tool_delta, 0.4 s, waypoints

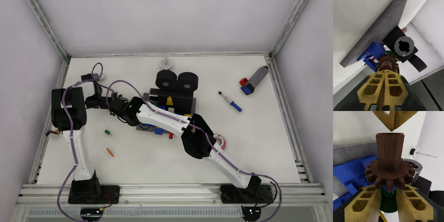R -89 874 516, 27 70 67, 10 -71 70, 24. L -179 878 531, 98 20 0, 14 -70 70, 0. Camera 966, -2 87 49, 100 2 0

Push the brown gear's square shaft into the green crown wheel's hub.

R503500501500502501476 L500504496497500501500
